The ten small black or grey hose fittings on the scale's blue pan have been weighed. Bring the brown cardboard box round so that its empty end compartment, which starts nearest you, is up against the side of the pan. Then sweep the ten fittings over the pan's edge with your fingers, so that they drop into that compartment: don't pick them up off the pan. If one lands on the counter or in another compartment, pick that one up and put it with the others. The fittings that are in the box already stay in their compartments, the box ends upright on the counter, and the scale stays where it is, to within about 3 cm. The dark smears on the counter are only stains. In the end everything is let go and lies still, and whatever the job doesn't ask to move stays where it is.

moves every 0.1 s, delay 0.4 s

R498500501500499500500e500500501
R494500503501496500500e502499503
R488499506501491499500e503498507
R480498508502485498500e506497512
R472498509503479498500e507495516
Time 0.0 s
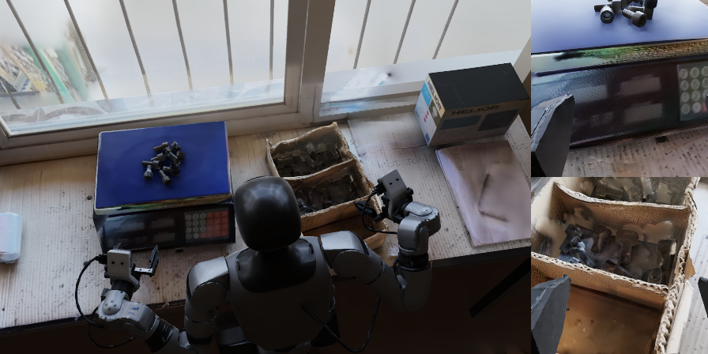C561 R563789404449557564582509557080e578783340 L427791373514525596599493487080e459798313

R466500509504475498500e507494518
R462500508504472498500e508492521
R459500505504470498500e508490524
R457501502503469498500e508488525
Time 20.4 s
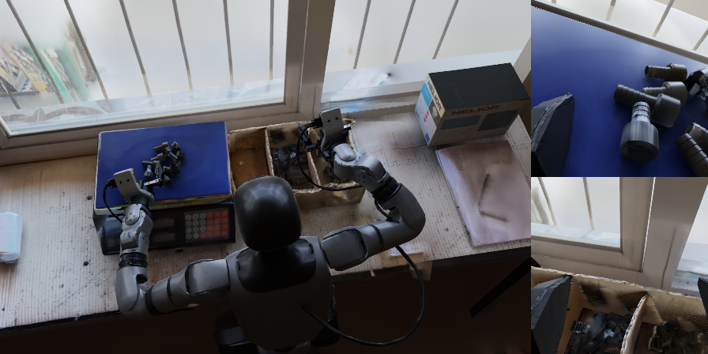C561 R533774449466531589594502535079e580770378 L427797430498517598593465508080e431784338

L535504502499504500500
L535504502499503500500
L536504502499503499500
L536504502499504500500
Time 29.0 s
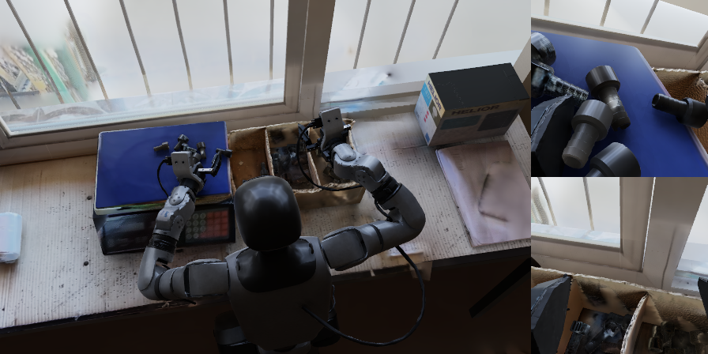C561 R533774449466531589594502535080e580770378 L466797440529516594591464478080e439792352

L527504501
L526504501
L526504501
L527502501
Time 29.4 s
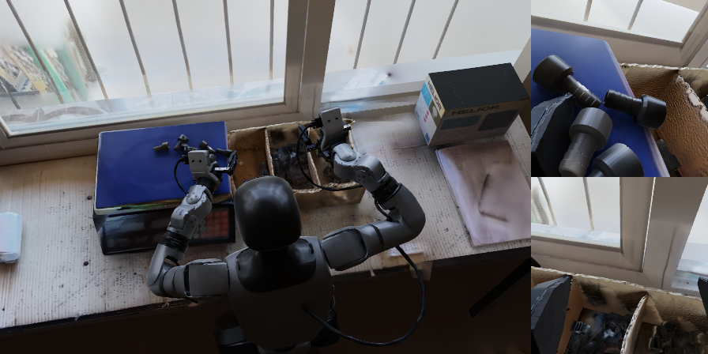C561 R533774449466531589594502535080e580770378 L476797441529516594591464478080e443795355

L526501502
L524498503
L522496503
L514498502
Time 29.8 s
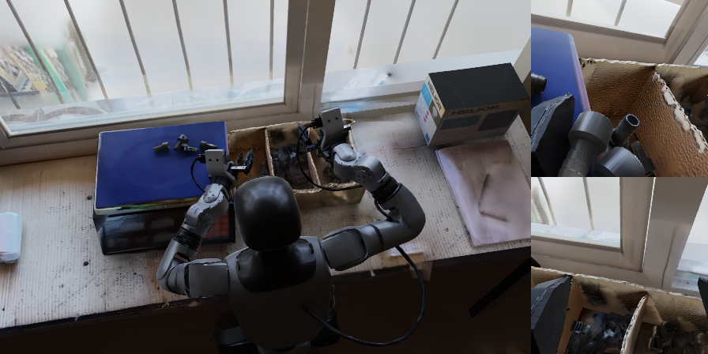C561 R533774449466531589594502535080e580770378 L486797441529517594591464478080e448797359

L511484502
L510469503
L509473501
L503489499
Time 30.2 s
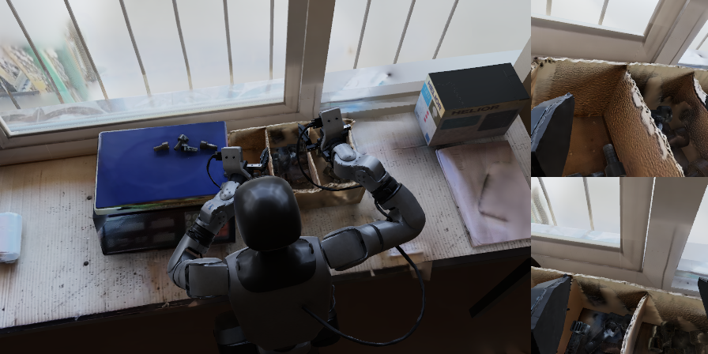C561 R533774449466531589594502535080e580770378 L495795442530517594591464478080e453797363

L498500500
L497500501
L497500501
L497500501
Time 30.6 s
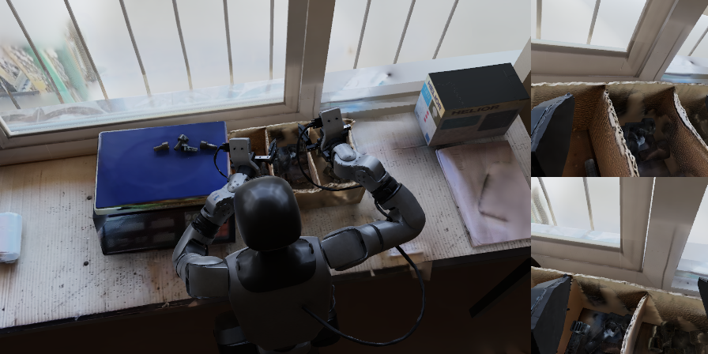C561 R533774449466531589594502535080e580770378 L498787442529518594591466478080e455795368

hold
hold
hold
hold
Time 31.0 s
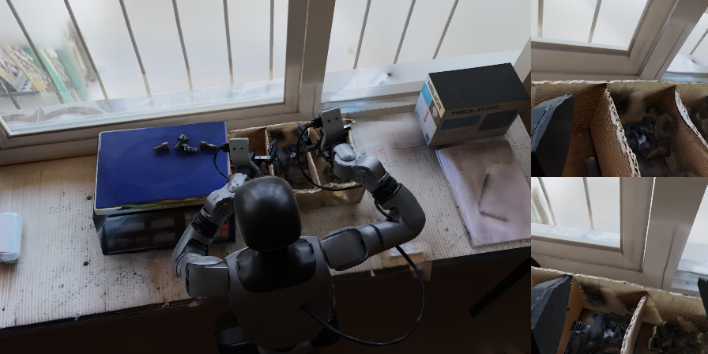C561 R533774449466531589594502535080e580770378 L498787442529518594591466478080e455795368

L485498501500502500500
L471495502500505500500
L461493502500506499500
L476494500500505498500
L476495500500505498500
L469497502499504499500
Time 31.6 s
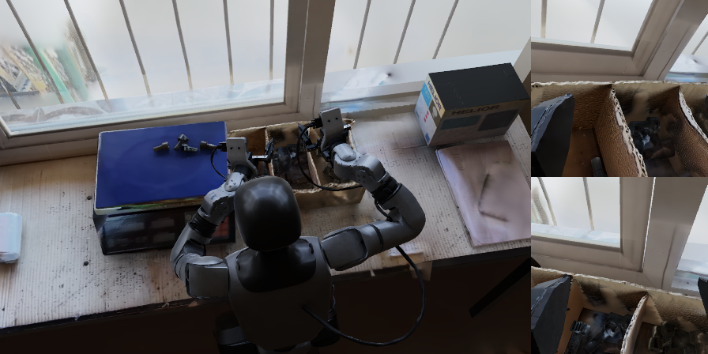C561 R533774449466531589594502535080e580770378 L492787443530518594592467477080e452794367

L458497503499504499500
L472498502499503498500
L471499503500499498500
L467500504500497499500
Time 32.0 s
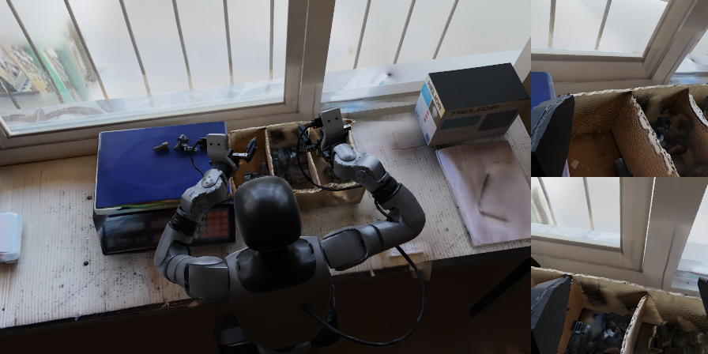C561 R533774449466531589594502535080e580770378 L482785443536518592590466471080e444790364

L456500505500495499500
L467498505500496499500
L467498505501496499500
L463498505501495499500
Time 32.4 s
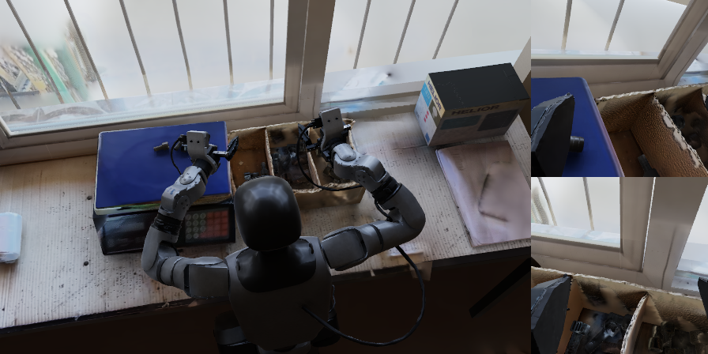C561 R533774449466531589594502535080e580770378 L472785444538519591589465470080e439787362

L454497506501494500500
L467498504501495500500
L467498504501496500500
L462495505502495500500
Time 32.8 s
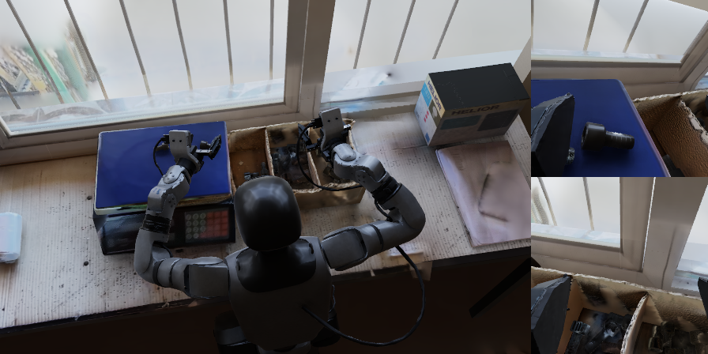C561 R533774449466531589594502535080e580770378 L460785446534519592590464474080e436785360

L453497506501494500500
L466496505501495500500
L465499504501495500500
L462500504501495501500
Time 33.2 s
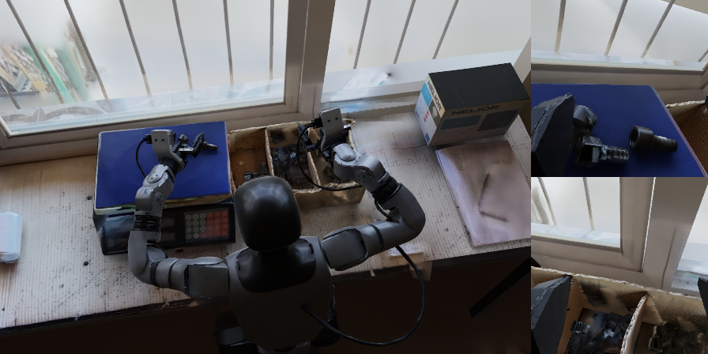C561 R533774449466531589594502535080e580770378 L449786447530519593591464478080e434782359

L455503505501494501500
L469515503501496501500
L481526501
L495526500
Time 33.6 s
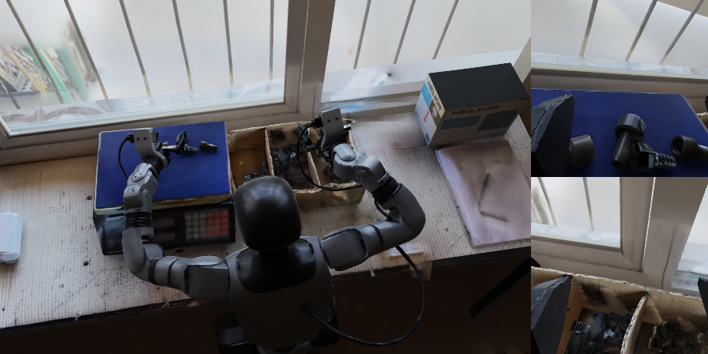C561 R533774449466531589594502535080e580770378 L438786449526518595591463482080e433780360

L498521499
L501516499
L503513500
L510509501500502501500
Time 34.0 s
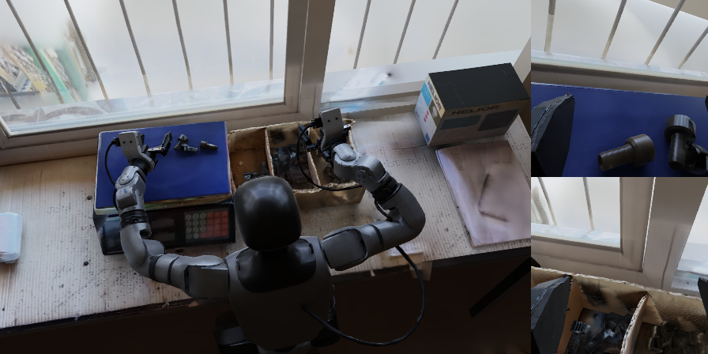C561 R533774449466531589594502535080e580770378 L431793450523518596592463485080e434780362

L516506502500504501500
L523506503499506501500
L529505504498507500500
L531506504497508500500
